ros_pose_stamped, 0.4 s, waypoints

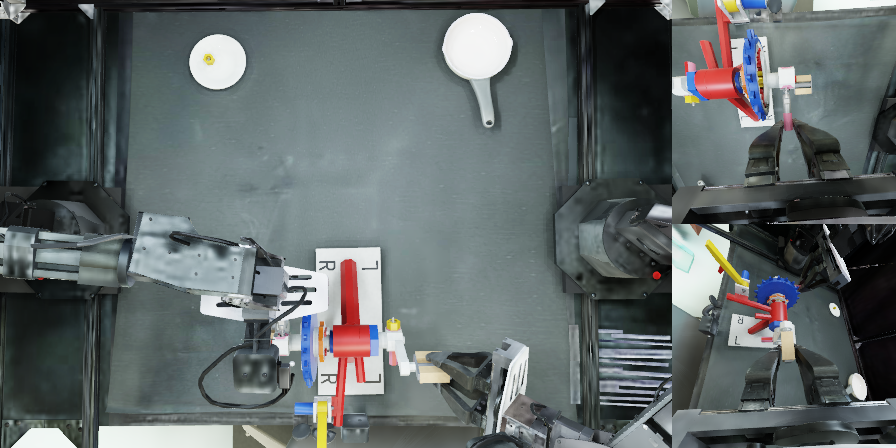R -168 -123 220, 27 76 -58, 90 0 43, 16. L -85 83 171, -23 -3 -97, -3 100 -2, 13. Camera -21 -3 832, 6 1 -100, 0 -100 -1
right_pose: {position: {x: -0.1680, y: -0.1228, z: 0.2196}, orientation: {x: -0.558, y: -0.693, z: -0.432, w: 0.149}}
right_gripper: {position: 0.0159}
left_pose: {position: {x: -0.0854, y: 0.0825, z: 0.1710}, orientation: {x: 0.012, y: -0.993, z: 0.013, w: 0.117}}
left_gripper: {position: 0.0128}

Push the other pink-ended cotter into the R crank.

right_pose: {position: {x: -0.1676, y: -0.1228, z: 0.2198}, orientation: {x: -0.558, y: -0.692, z: -0.432, w: 0.149}}
right_gripper: {position: 0.0148}
left_pose: {position: {x: -0.0849, y: 0.0854, z: 0.1728}, orientation: {x: 0.013, y: -0.993, z: 0.009, w: 0.118}}
left_gripper: {position: 0.0000}
